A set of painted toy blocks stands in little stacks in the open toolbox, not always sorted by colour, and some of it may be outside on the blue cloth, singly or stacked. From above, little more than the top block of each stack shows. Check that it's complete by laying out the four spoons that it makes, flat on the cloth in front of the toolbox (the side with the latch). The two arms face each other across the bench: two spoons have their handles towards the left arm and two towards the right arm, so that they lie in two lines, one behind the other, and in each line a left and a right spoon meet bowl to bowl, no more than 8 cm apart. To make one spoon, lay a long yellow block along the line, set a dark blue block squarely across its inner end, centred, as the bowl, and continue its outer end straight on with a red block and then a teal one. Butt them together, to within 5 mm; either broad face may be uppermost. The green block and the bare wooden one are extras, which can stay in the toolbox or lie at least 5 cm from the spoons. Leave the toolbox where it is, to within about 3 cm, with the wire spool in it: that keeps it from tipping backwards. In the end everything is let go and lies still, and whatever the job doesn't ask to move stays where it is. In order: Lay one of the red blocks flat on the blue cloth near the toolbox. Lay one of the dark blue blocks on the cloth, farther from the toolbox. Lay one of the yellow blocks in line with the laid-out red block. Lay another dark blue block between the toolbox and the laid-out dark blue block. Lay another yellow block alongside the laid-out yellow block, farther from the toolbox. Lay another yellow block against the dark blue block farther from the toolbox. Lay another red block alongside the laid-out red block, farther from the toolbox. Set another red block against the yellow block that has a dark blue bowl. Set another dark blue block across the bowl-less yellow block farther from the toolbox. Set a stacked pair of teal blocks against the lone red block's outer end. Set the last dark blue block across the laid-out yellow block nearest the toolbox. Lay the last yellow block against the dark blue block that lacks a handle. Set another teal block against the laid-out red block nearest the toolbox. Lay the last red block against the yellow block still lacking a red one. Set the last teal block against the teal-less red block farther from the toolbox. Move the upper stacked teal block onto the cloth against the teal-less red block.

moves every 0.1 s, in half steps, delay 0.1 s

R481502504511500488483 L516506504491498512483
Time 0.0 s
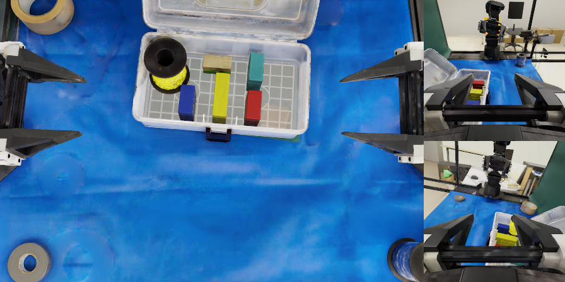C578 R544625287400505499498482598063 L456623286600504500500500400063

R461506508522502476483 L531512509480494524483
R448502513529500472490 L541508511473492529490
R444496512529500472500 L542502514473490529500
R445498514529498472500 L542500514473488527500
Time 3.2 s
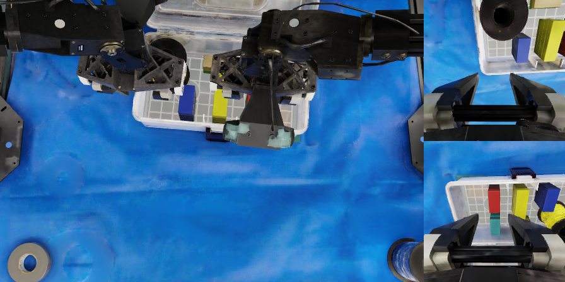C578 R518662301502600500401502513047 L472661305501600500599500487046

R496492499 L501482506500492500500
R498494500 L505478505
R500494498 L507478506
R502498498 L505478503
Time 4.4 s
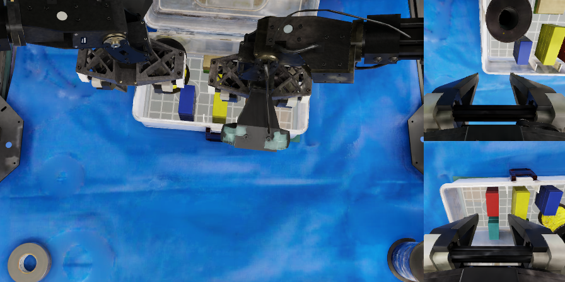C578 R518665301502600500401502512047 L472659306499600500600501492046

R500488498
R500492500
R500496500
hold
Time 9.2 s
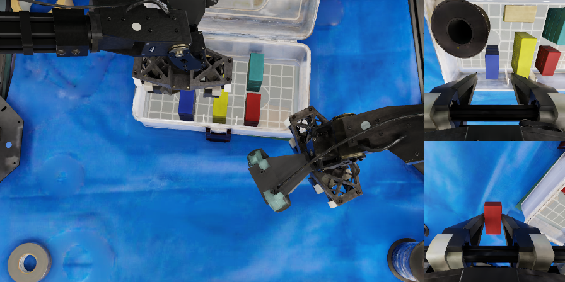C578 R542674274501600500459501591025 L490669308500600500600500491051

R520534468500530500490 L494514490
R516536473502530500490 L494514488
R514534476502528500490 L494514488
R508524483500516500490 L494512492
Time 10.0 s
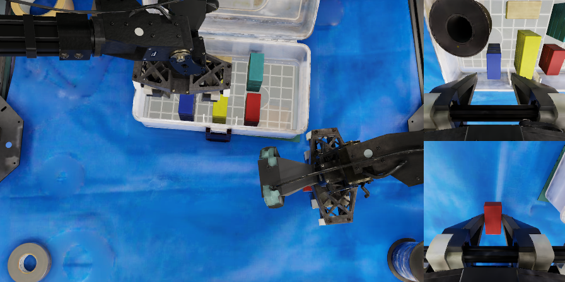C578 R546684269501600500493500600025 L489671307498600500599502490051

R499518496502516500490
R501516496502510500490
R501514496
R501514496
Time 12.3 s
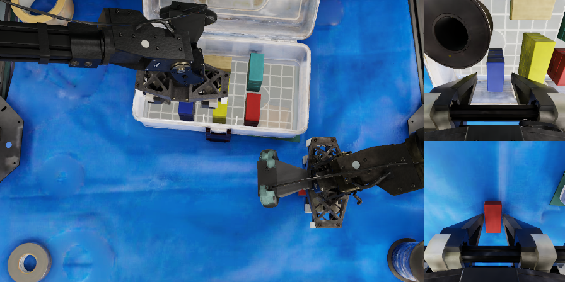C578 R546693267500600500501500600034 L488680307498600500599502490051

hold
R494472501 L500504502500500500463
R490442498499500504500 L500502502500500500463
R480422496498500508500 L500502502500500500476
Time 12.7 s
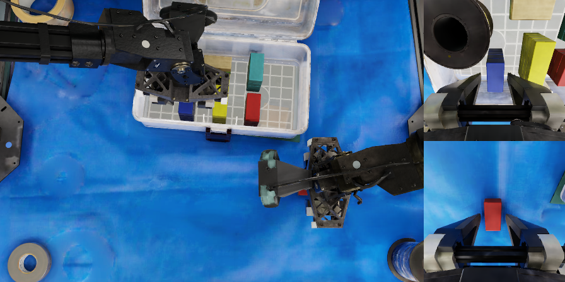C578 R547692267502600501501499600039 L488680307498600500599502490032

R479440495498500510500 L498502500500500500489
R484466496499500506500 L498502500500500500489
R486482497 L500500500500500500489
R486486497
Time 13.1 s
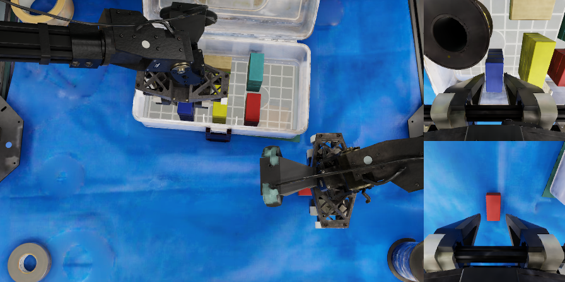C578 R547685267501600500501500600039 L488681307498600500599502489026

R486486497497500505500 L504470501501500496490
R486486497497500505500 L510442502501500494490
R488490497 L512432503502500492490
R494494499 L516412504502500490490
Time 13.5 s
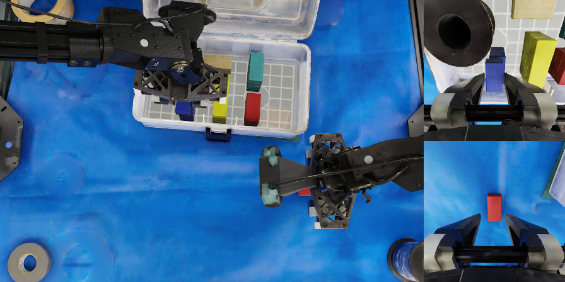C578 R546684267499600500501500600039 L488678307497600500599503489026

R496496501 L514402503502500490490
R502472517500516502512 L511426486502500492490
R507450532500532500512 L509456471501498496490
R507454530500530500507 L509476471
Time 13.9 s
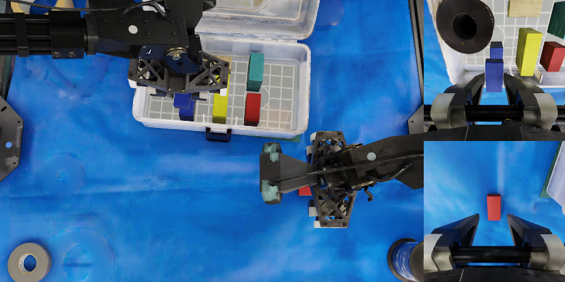C578 R545681268498600499506501600047 L488669306498600500599502490026

R504456538500528500500 L514476458501498494490
R498450547500530500500 L516476446502496492490
R495452550500530500500 L515476444502498492490
R489470549500530498500 L515488436501500494490
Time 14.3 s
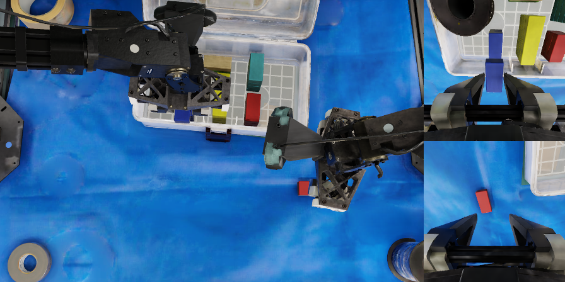C578 R546672275498600499524501597051 L488668298497600500600503492026

R484488545501532496500 L513502431500498498490
R480496545501532496500 L513512425
R474500543501532496500 L516514420500498498490
R468500542501532496500 L519510416
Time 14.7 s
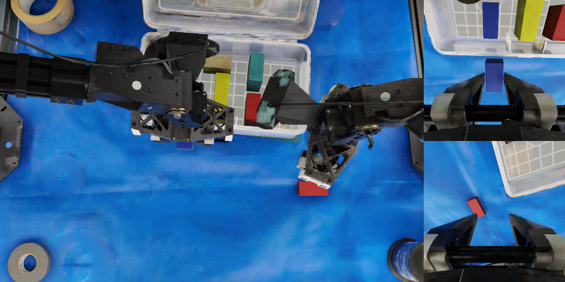C578 R543668283498600500541501591051 L490670286497600500600503493026

R468498540501532496500 L522506421501498496490
R460496540500534498500 L522506419501498494490
R454494541500538498500 L520510419499496494490
R464498533500530498500 L517506436
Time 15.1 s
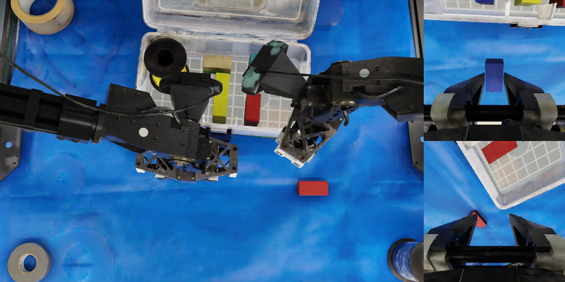C578 R537667290498600500559501581051 L491673273497600501600503494026

R460498534500532498500 L518506438
R449496536498538498500 L518508437499496496490
R439494542498546498500 L515514434
R437492541498548498500 L513516433500498498490
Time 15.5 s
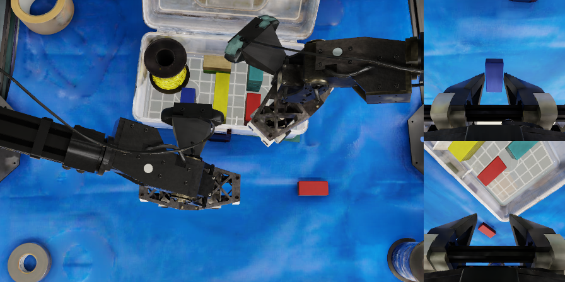C578 R529665296498600500575501566051 L492677262498600501600502496026

R434492538500546498500 L511516443
R432492536500546498500 L511516453500496498490
R435492534500546498500 L510516463
R435492534500546498500 L511516468499496496490
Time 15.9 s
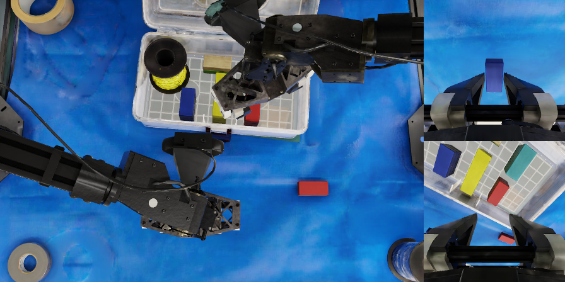C578 R517663303499600500591501541051 L492681254496600501600504497026

R442506530498546498500 L511514478
R451518526498544498500 L513514487
R469516518500530498500 L510508492
R477516513500530498500 L507508495
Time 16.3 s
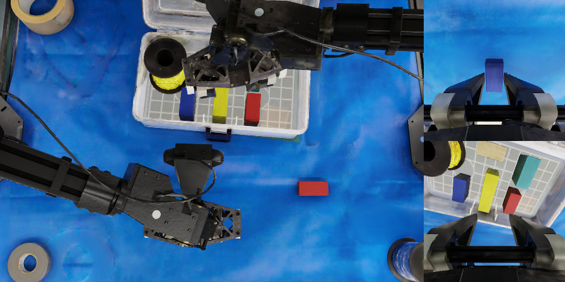C578 R508664307499600500599501515051 L493685251497600501600503498026

R479518510500536498500 L505508495
R486516509500528498500 L505506497
R494516507500522498500 L503506497
R497518503500520498500 L501508496
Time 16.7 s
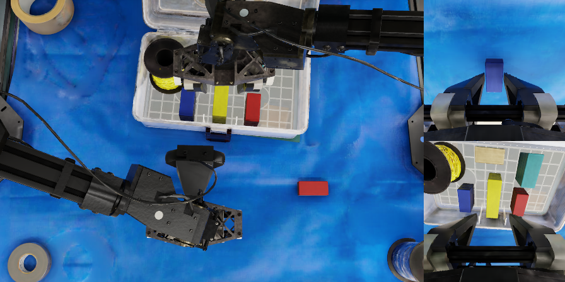C578 R505667308500600500600500498051 L494687250498600501600502498026

R499518504500518498500 L501506496
R502518502500510498500
R501518504
R504520501
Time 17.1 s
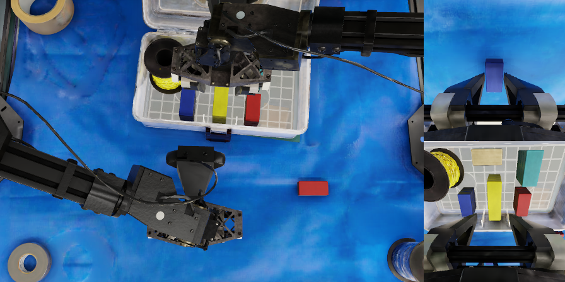C578 R504669309500600500599500490051 L494688250499600501600501498026

R507522504
R508524500
R508520500
R510514500
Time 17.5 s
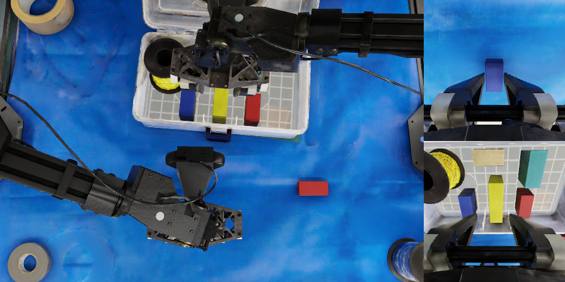C578 R504670309499600500599501489051 L494688250499600501600501499026

R510512500
R510512500
R508510500
R508510500
R506508501
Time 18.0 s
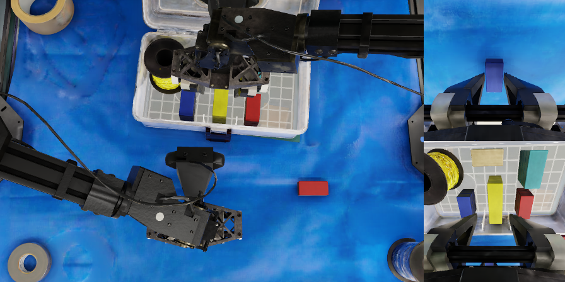C578 R504671309500600500599500489051 L494688250499600501600501499026

R506506501
R504502501
hold
hold
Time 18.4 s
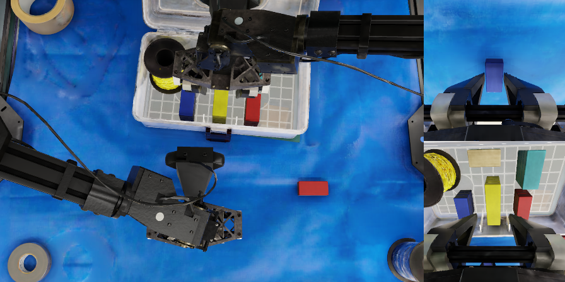C578 R505672309501600500599499489051 L494688250498600501600502499026

hold
R503522505502498502500 L498514498500498502490
R507544506502496500500 L495528495
R505550505 L495532495
R502546502 L497528495
R500528500 L497518497
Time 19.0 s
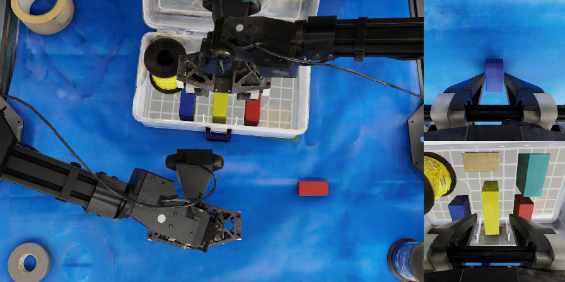C578 R506678310501600501599499489051 L493691250498600501600502499026

R500514500 L496512499
R500504500 L496508499
L496508499
L496506499
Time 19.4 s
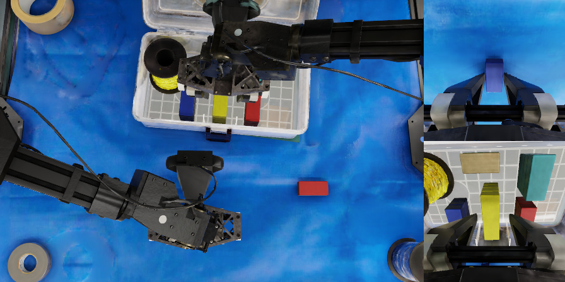C578 R506681310501600501599499489051 L493693250498600501600502499026

hold
R500504500500498500463 L498502500500500500515
R500504500500498500463 L500504502500500500515
R500502500500500500476 L500502500500500500511
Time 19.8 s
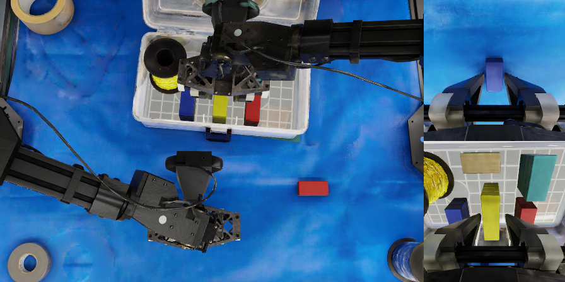C578 R506681310501600501599499490032 L493693249498600501600502499033

R500502500500500500490
R500502498498500500490 L504470499500500498500
R500502500500500500490 L509440498499500496500
R500502498 L515412495498500491500
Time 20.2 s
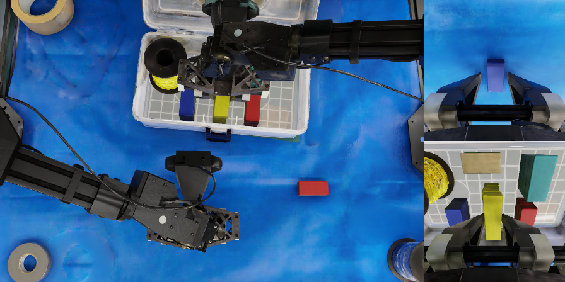C578 R506681310501600501600499490026 L492693250496600501600504500039

R500502498 L524418493496500489500
R500472498 L520444494496500489500
R498442498500500502490 L517464496498500491500
R496414501 L515470495498500491500
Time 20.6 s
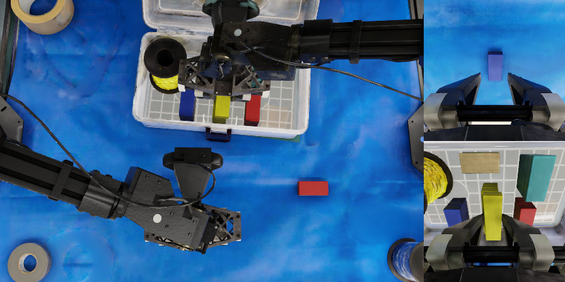C578 R507681310503600500599497490026 L493686249497600501600503500039

R487412501502500509490 L513474495497500493500
R501432494502484511490 L513474495497500493500
R520454486502468511490 L515472495497500493500
R536466475500458508490 L496472509499500496514
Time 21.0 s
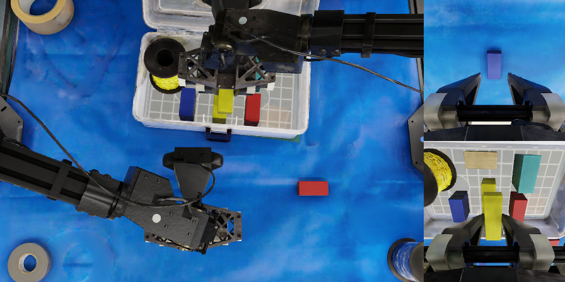C578 R508672309502600500600498496026 L493684249499600500600501500039

R546478467501456506490 L474474525500500498514
R548484462501456504490 L453476543502500502508
R547486457501456504490 L444482559
R529484470501468504490 L459490552
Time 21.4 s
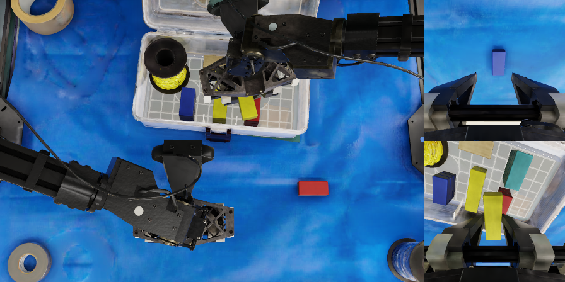C578 R516671305501600500598499522026 L489678252500600500600500499053

R525484473501472504490 L460492559
R527488471501470504490 L457494564
R527488469501470504490 L456492568
R526488465501470504490 L460494577
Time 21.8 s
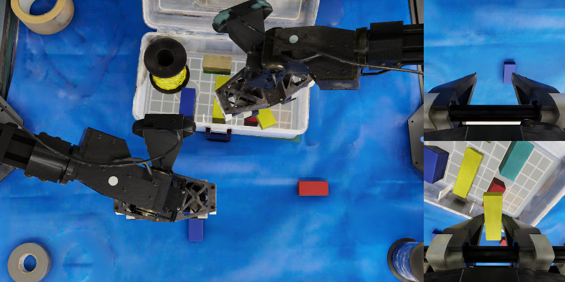C578 R521670301501600500592499540026 L483675261501600500600499499053

R529488463502468502490 L463492580
R526490465500468502490 L466494578
R524490465500468502490 L480490580
R525492463499468504490 L490488580502500502500
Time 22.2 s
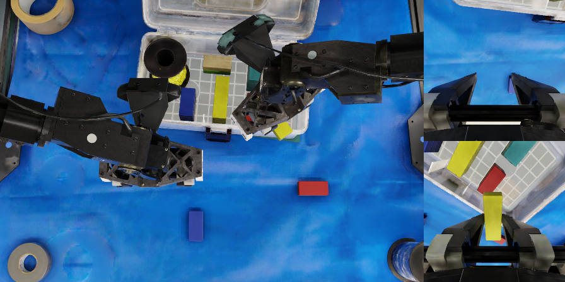C578 R526670296501600500583499556026 L479671273501600500600499499053

R523490460501470504490 L496490579
R521490453501466504490 L504494581
R520492447500460502490 L512498583501498506500
R514492458500470502490 L515502563
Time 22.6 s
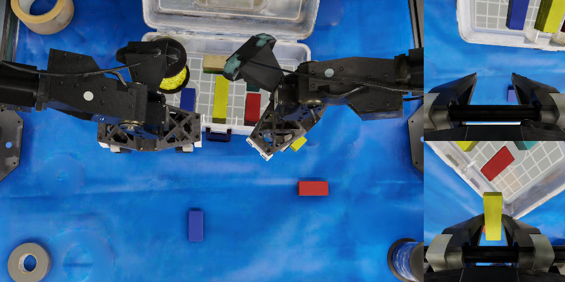C578 R531670290501600500570499571026 L479668286501600501600499499053

R509492453499468504490 L520502558
R506494446499462504490 L526500557
R495508433499456504490 L529504560499500506500
R483524431500454502490 L528508560499498506500
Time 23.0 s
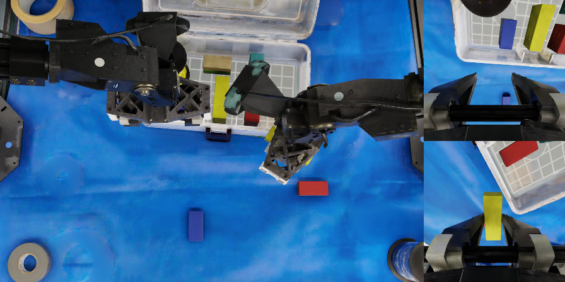C578 R532670282500600500553500585026 L482665296501600501600499499053

R479536438500458500490 L526522549499500506500
R475538445500460500490 L525530543499500506500
R473534455500464502490 L521534533499500506500
R474532461500464502490 L516536528499498506500
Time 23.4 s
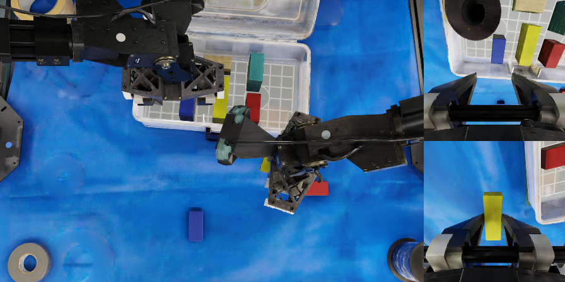C578 R530677273502600501530499596026 L487666303500600501600500499053

R476530470500466502490 L510538519
R479526475500470502490 L505540513
R482514480499480504490 L502532509
R485512484499484504490 L499532506
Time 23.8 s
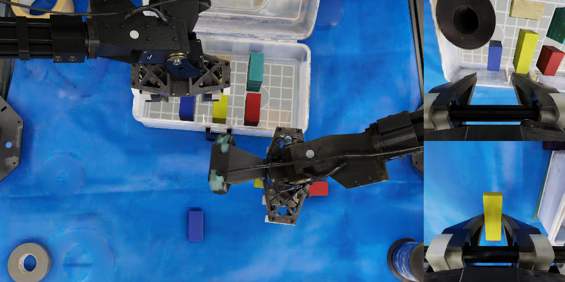C578 R528683269502600501511499599026 L489669306499600501600501500053

R486512489499484504490 L494532507
R490510490497488503490 L492534506499500506500
R492508490497492503490 L492534506499500506500
R496512491 L490538506498500508500
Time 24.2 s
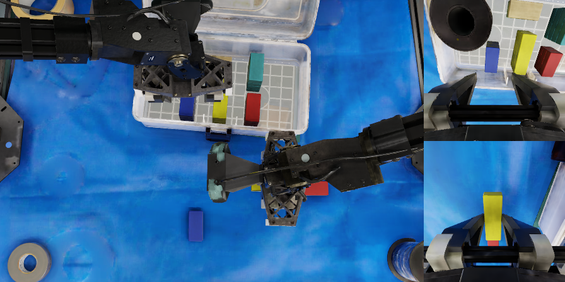C578 R527685268501600501503499600026 L490671306501600501600499499053

R497512493 L488536506498500508500
R497512493 L488530506498500508500
R499514494 L488526506499500506500
R499510494 L488526506499500506500
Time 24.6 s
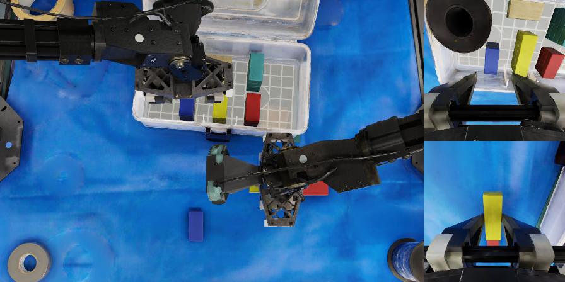C578 R526687268500600500502500600026 L490672306500600501600500499053

R499504494 L488526506499498506500
R501502494 L488524506498498508500
R501500494 L491518504
R501500494 L495512503
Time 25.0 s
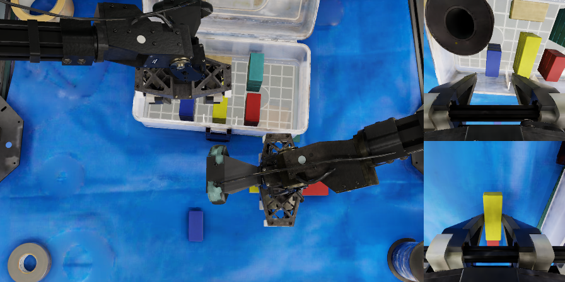C578 R527688268501600500502500600026 L489674306499600500600501500053

R499500494 L496506501
R499500494
R499500496
hold
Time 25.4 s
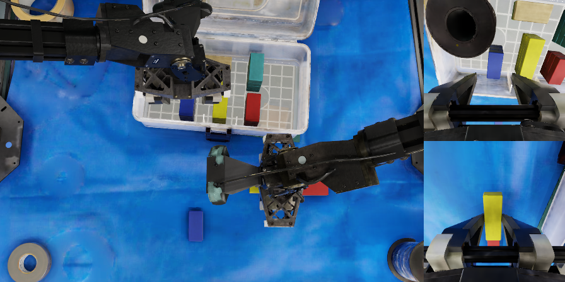C578 R527688268500600500502500600026 L489675306498600500600502500053

hold
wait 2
R498510498 L500516500
R497522495 L500530500
R505526497 L500540498
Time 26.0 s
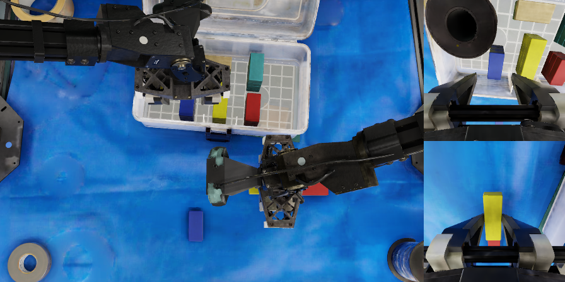C578 R526689267500600500502500600026 L488677306497600500600503500053

R512524501 L500542498
R514512503 L500534498500500498489
R512500503500502502490 L500524498500498498489
R510496502 L500514500500500498465
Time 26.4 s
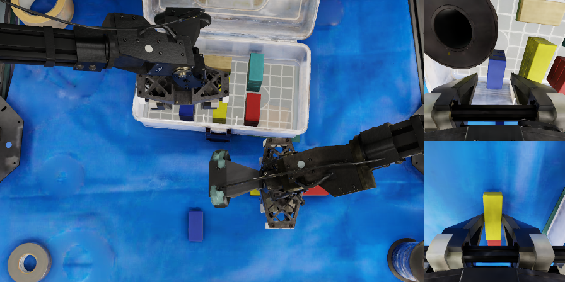C578 R528692267500600500501500600026 L488683306497600500600503500046

R508494502 L500508500500500500471
R504492501 L500504500500500500483
R502492500 L500502498500500500488
R502496500502502502516 L506472499500500498488
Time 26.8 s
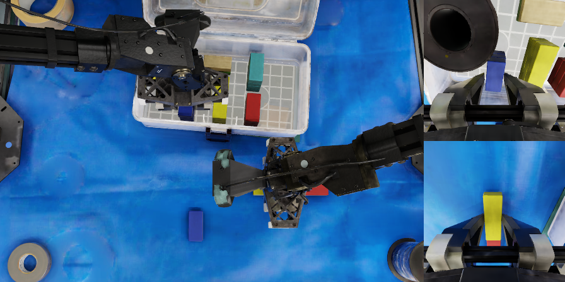C578 R529693267500600500501500600026 L488685306498600500600502500027

R502500500502502500516 L510442500501500494488
R504504501500500500511 L516420502502500492490
R503502503 L520398502503500488490
R503502503 L516392502502500490490
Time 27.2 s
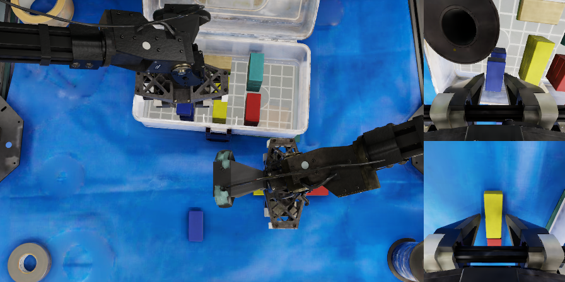C578 R529693267500600500502500600040 L488679306497600500600503500027

R503500503 L512402501502500492490
R498470502 L498436498501512494490
R494440501499502504500 L487464495501522494490
R484416498498502508500 L479480491501528494490
